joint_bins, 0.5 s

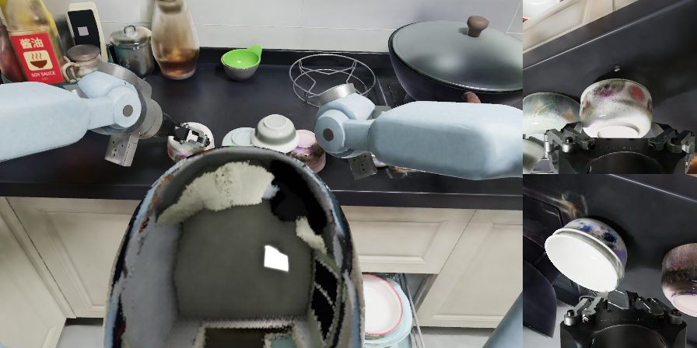R joints -95 -60 71 106 -37 22 -51, 640 -198 87, 79 -21 -58, -7 90 -42, 25. L joints 90 54 -60 -100 42 -25 9, 626 152 54, 64 -28 -72, 41 91 1, 96. Camera -93 -10 631, 73 0 -69, 3 -100 2

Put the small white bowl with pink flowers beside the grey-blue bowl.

124 130 125 130 122 123 129 51 130 127 129 127 130 132 128 147
